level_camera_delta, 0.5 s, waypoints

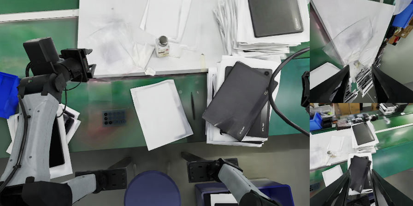R 322 326 115, 15 66 74, 98 0 -20, 46. L -223 575 278, 28 70 65, -8 -66 74, 50. Camera 766, 0 98 20, 100 0 0

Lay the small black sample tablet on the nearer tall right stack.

R500500500500500500499 L420548559466468512499
